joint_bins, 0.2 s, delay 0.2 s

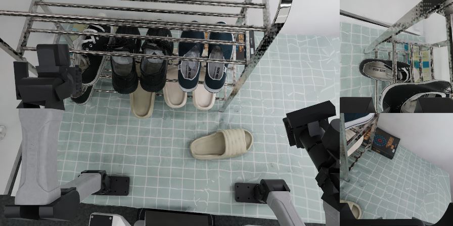R joints 3 44 67 -59 4 -27, 204 -323 282, 81 -3 -59, 26 -88 40, 49. L joints 2 77 91 -70 -23 -85, 319 343 289, 50 41 -76, 85 -5 53, 15. Camera 23 48 915, 30 1 -96, 5 -100 0

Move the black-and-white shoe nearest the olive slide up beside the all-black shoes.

128 128 128 128 128 128 169 128 132 137 120 129 128 111
